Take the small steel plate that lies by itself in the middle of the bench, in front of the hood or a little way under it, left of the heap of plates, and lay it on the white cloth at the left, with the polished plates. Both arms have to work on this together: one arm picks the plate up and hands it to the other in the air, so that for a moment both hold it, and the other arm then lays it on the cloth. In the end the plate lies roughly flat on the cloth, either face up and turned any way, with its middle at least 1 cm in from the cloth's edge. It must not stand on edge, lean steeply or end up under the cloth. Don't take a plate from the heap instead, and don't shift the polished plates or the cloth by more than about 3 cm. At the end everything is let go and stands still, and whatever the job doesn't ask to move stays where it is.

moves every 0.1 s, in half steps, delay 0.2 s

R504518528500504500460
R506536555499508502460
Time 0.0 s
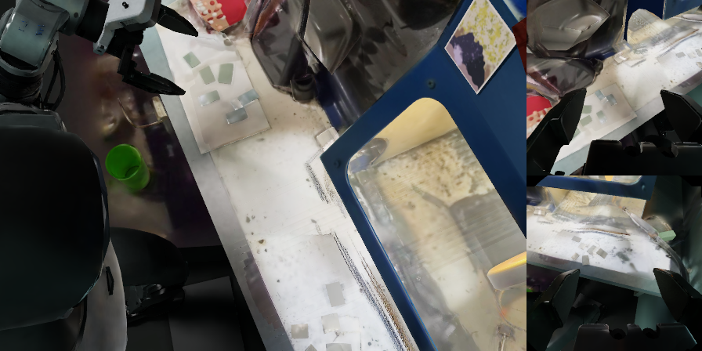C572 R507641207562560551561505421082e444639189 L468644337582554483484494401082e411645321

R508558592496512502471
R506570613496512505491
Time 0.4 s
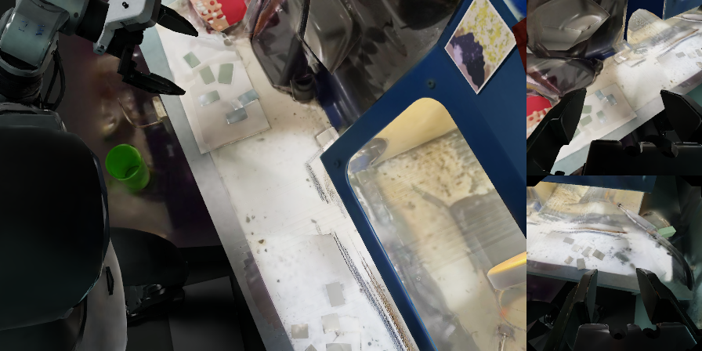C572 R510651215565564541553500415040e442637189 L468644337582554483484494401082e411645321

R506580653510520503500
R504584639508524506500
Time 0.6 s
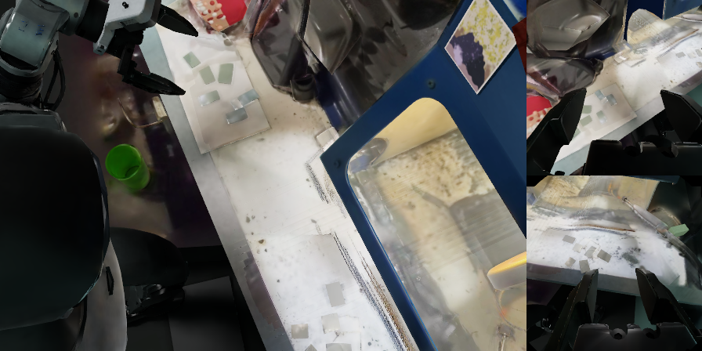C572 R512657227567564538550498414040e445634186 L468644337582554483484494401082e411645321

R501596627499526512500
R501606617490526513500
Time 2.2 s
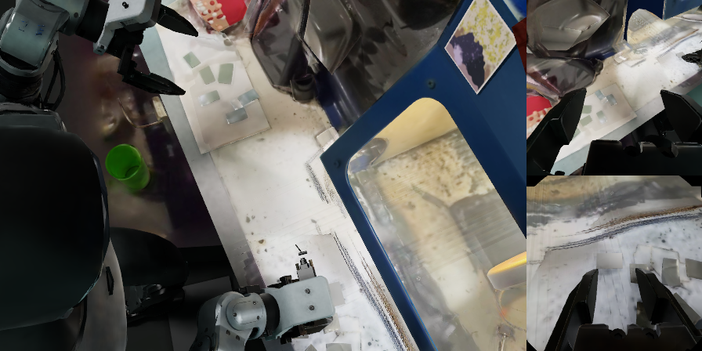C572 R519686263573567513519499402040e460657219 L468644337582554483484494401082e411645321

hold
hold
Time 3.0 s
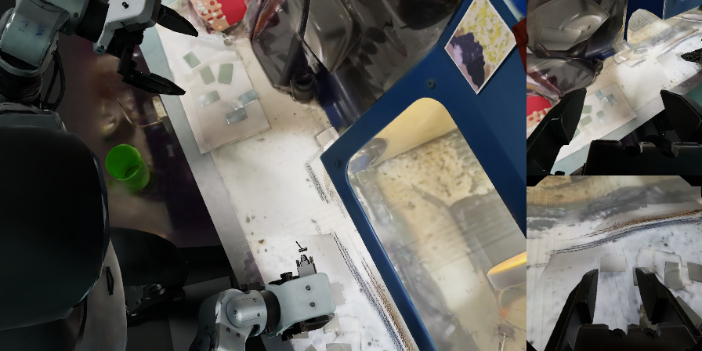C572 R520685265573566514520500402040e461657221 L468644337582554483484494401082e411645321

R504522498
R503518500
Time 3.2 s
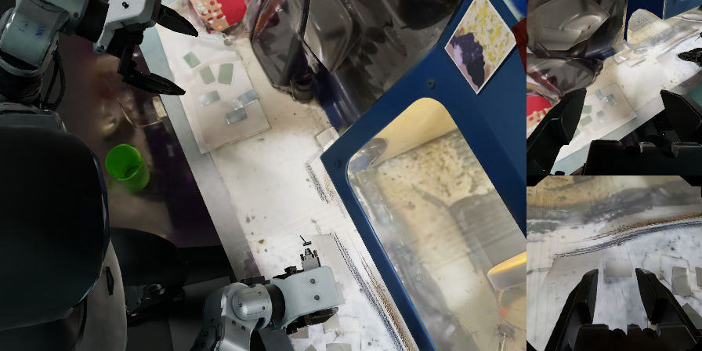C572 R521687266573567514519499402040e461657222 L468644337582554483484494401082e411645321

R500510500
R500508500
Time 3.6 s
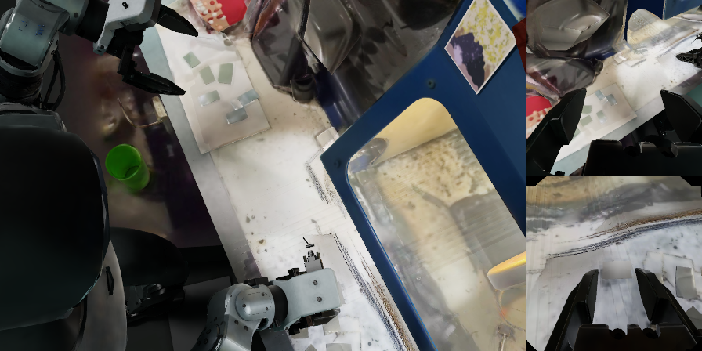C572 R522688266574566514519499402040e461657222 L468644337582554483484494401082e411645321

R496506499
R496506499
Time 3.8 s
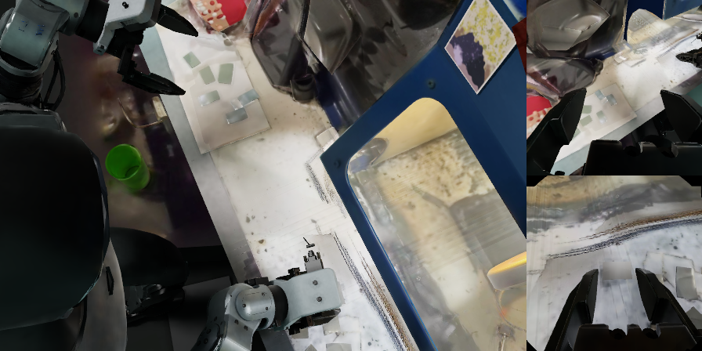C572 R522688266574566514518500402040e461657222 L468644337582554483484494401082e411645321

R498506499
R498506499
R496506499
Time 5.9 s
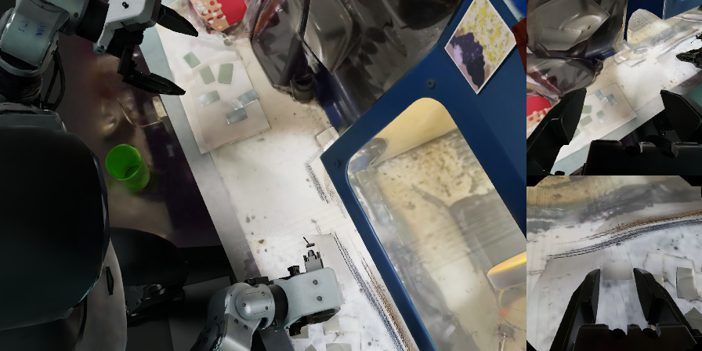C572 R522688266574566514519499402033e461657222 L468644337582554483484494401082e411645321

R497504498499500502488
R497504498499500502494
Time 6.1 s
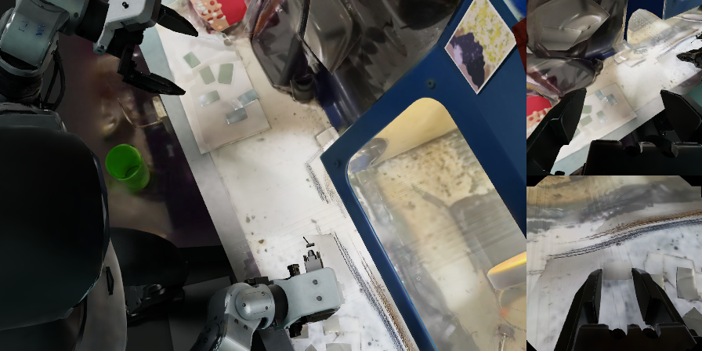C572 R522688266574566514519499402032e461657222 L468644337582554483484494401082e411645321

R497504498499500502494
R497504498499500502494
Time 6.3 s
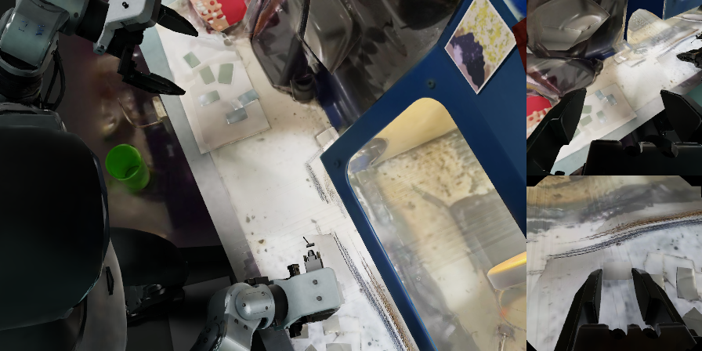C572 R522688266574566514519499402032e461657222 L468644337582554483484494401082e411645321

R497502498499500502504
hold
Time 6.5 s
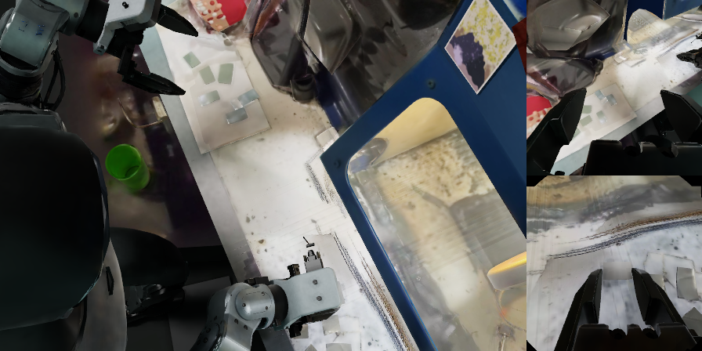C572 R522688266574566514519499402032e461657222 L468644337582554483484494401082e411645321

R494484498 L509512482501510498463
R491466498 L518522463505522496463
R486460499500484497500 L528532444509534495476
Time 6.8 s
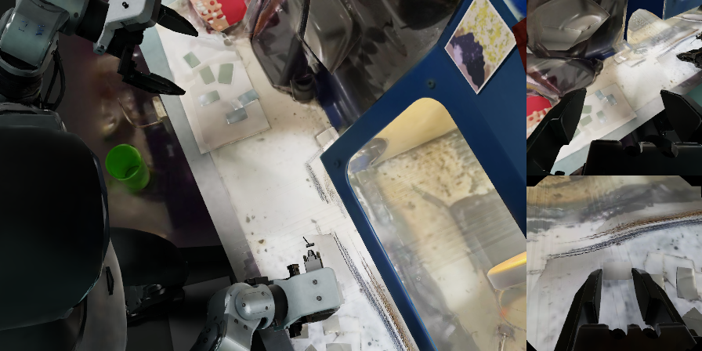C572 R522688266573567514519499402032e461657222 L469645336582554482483494402069e411646320

R490454503500468490500 L534536433510542493495
R494454511504452485500 L536538430510546493500e483500482
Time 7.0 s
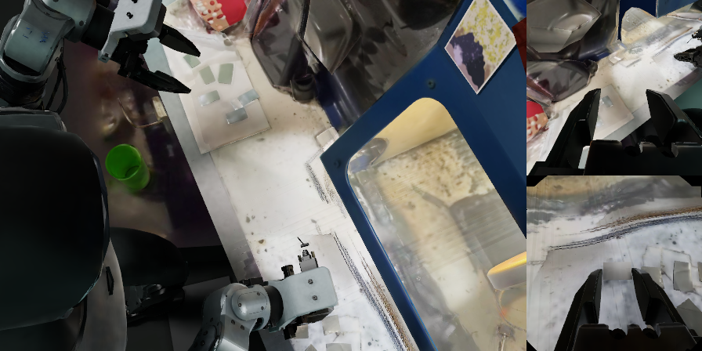C572 R519688265570570514523497403032e461657221 L471647332581553476474496404045e411648318

R491458521504442485500 L535538428513548493500e480490493
R490460523505440486500 L534534426509548492500
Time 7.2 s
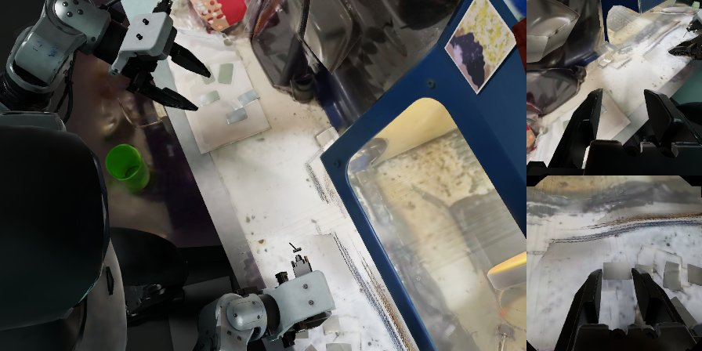C572 R518685264570568522535494406032e462656216 L474651327579552468463500407045e410648316

R491458525507440485500 L536530427509548489500
R486458527505440486500 L532532432509546492500
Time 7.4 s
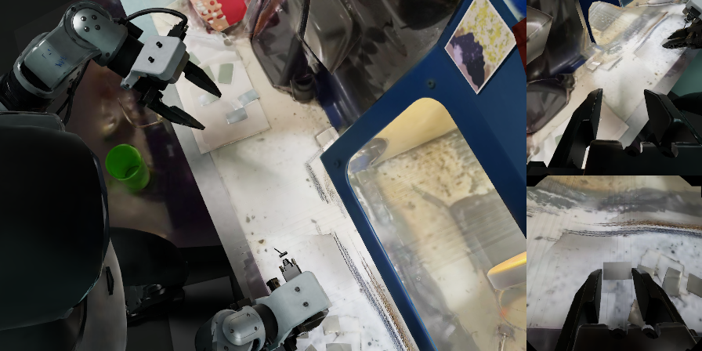C572 R516684265566567533552492415032e464654211 L476654321575552458450503414045e409648316

R488456529505440484500 L530534435510546493500
R490454530506440482500 L527532435510546493500e521496526
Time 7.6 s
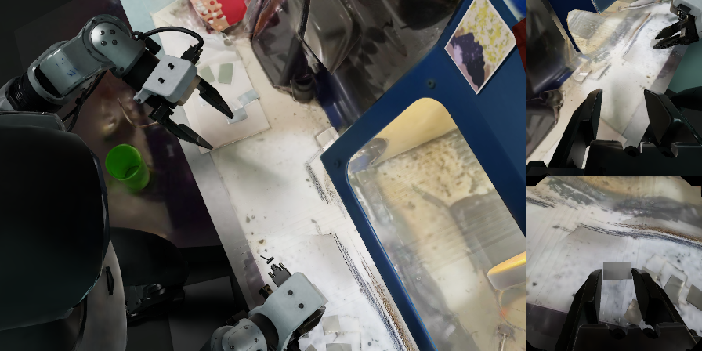C572 R514683267559568545567491426032e467651205 L479657315570551450439506421045e410648316

R487456530506440482500 L527530435510546493500e525496529
R484454533506438482500 L524526435510546493500
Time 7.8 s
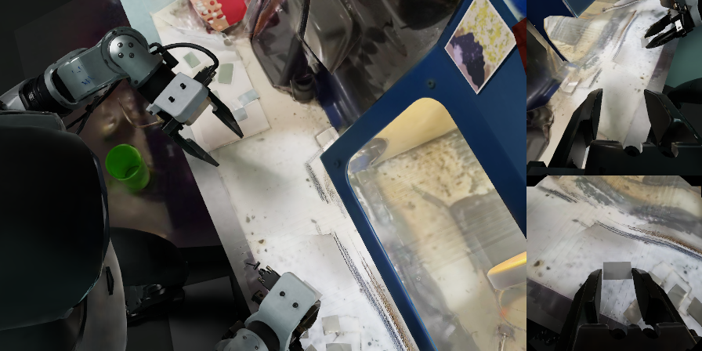C572 R512682268551567554579489439032e470647202 L482660310564551442429510430045e412648318

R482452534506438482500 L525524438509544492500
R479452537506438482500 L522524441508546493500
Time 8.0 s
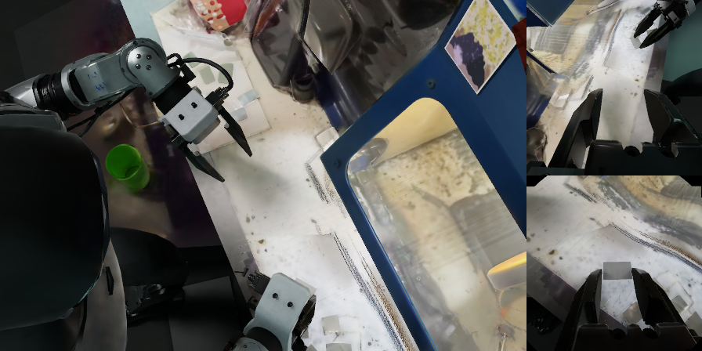C572 R509680270542566562588488454030e473643199 L485662305556552436420513441045e415648321

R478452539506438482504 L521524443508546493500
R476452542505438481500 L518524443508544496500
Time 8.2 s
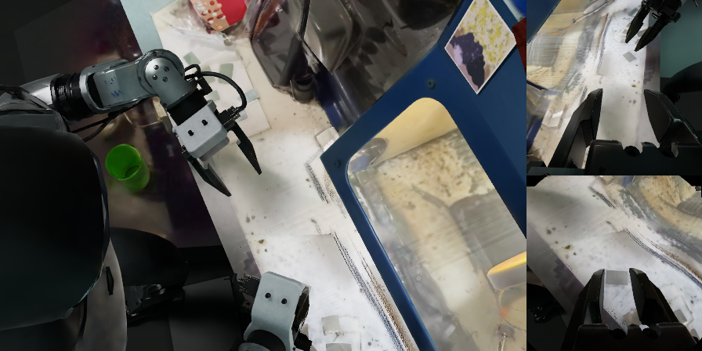C572 R506678273531566569595486471026e476640197 L487664301550552431414517452045e420649323

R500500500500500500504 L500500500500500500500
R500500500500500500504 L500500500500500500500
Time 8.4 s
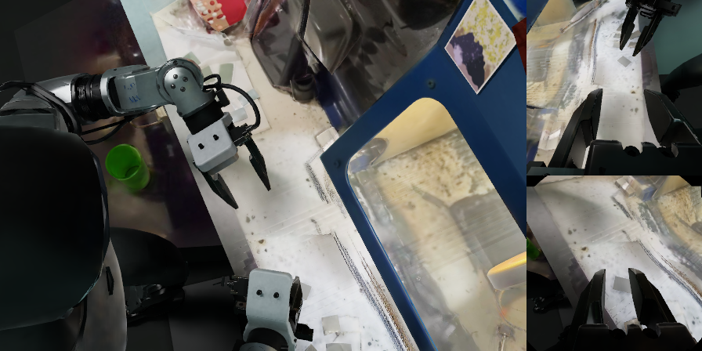C572 R503676276520565574598483489021e478638197 L490666296541553426409520464045e423650324

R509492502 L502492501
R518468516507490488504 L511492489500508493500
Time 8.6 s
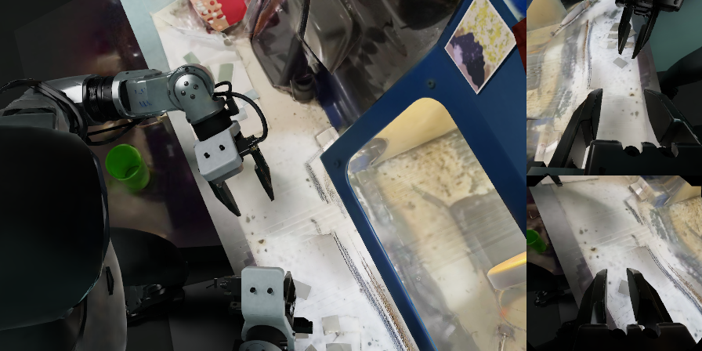C572 R501680274519568571598488485017e479638197 L488667297542554427410517461045e425650324

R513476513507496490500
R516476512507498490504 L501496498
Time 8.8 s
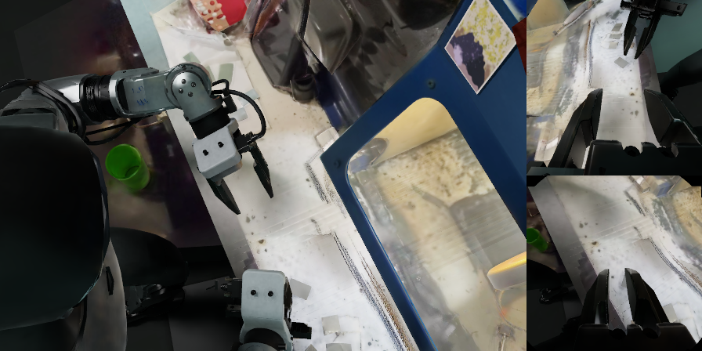C572 R501679275517568571598487489014e478638197 L489666296541553426409519463045e424650324

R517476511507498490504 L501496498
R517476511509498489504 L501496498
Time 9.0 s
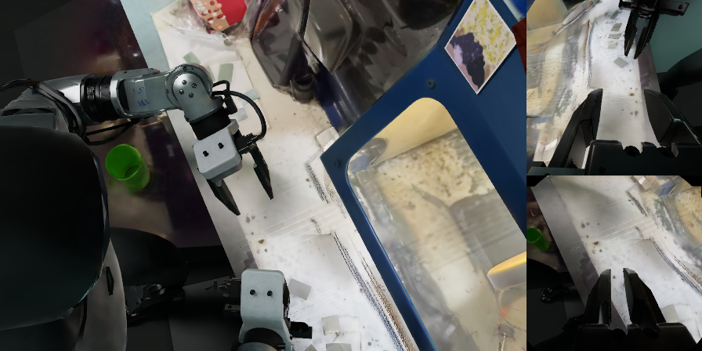C572 R501679275517568571599487489011e478638197 L489666296541553426409519464045e424650324

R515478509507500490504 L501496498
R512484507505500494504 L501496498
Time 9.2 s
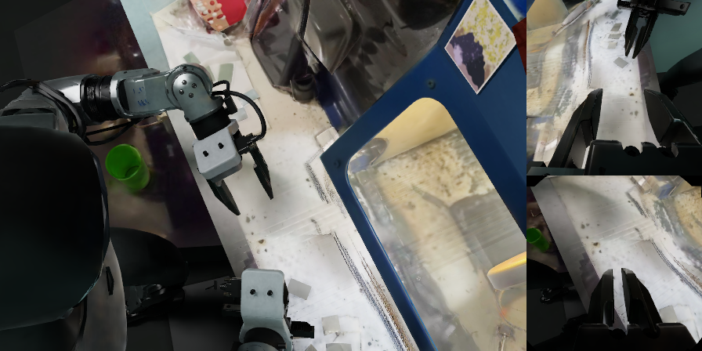C572 R501678275517567572598486490006e478638197 L489666296541553426409519464045e424650324

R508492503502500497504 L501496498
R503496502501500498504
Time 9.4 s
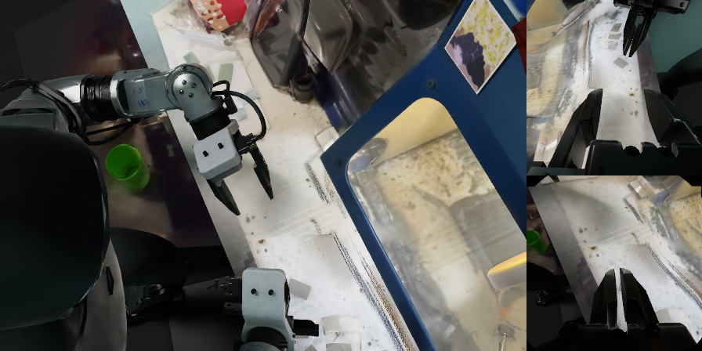C572 R502676276519565573598484489002e479638197 L489666296541553426409520464045e424650324

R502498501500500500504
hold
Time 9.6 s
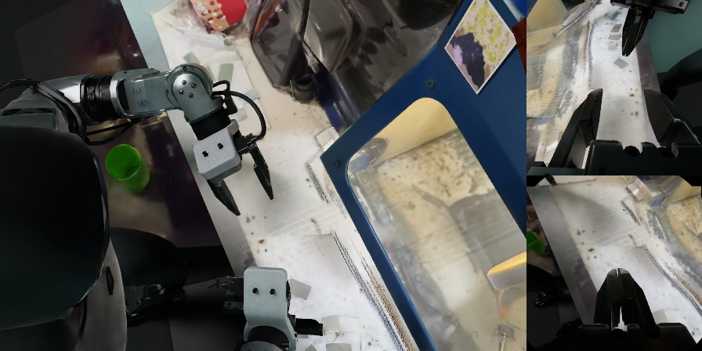C572 R503676276519565574598483489000e479638197 L490666296541553426409520464045e424650324

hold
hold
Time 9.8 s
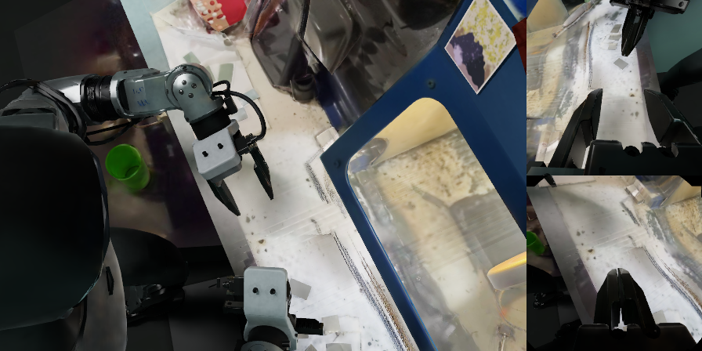C572 R503676276520565573598483489000e479638197 L490666296541553426409520464045e424650324

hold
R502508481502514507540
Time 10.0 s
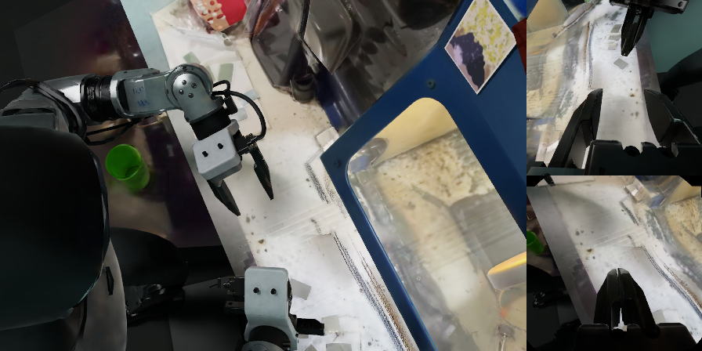C572 R503676276520565573598483489000e478638197 L490666296541553426409520464045e424650324

R508514463503528515540
R514516453505538519533
R516514457508540519513
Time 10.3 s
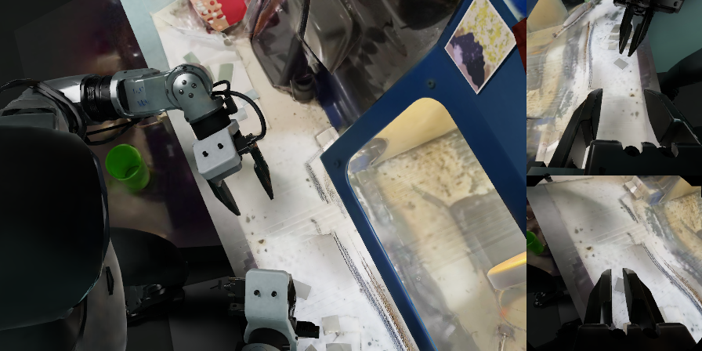C572 R503678272522566572598487482030e476638196 L490666296541553426409520464045e424650324

R515516461507536518500
R515520464505534516500
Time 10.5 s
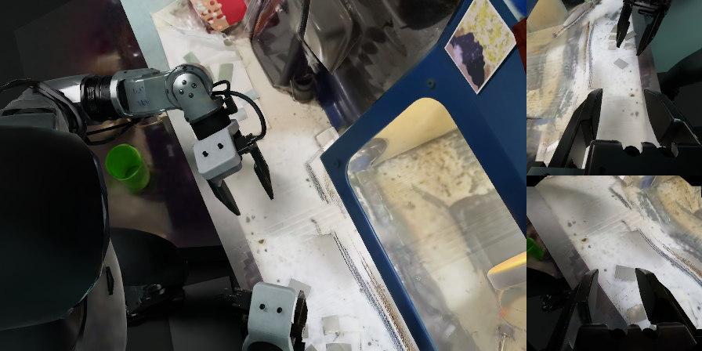C572 R504679268526566570595493471043e472639194 L490666296541553426409520464045e424650324

R511514479503520510500
R506508489502510504500
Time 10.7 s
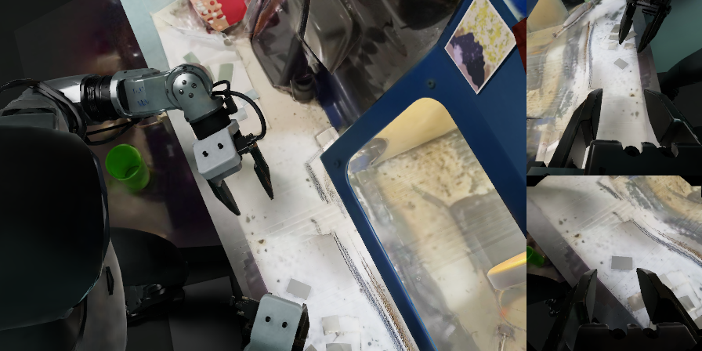C572 R506681265530567568592498461043e470639193 L490666296541553426409520464045e424650324

hold
hold
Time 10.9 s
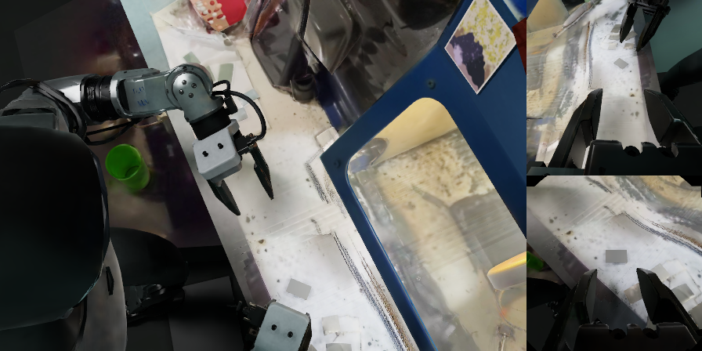C572 R507682264532567568591499458043e469639192 L490666296541553426409520464045e424650324

R500504497
R500504497
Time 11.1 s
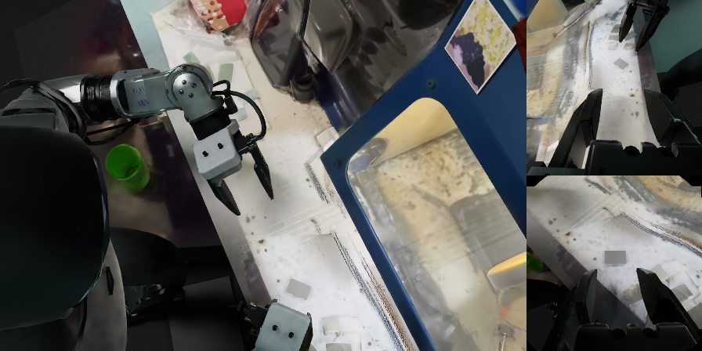C572 R507681264532566568591499458043e469639192 L490666296541553426409520464045e424650324

hold
hold
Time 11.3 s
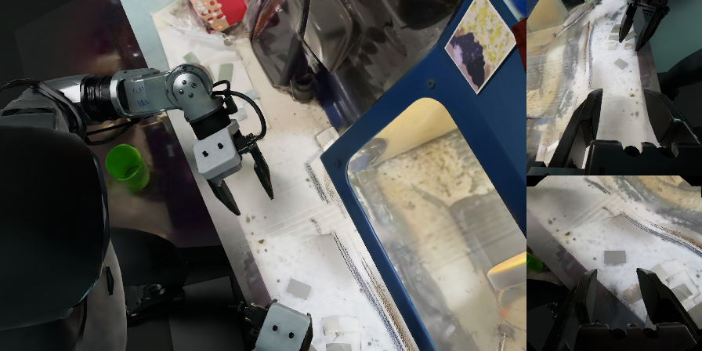C572 R507682263532566568591500458043e469639192 L490666296541553426409520464045e424650324

hold
hold
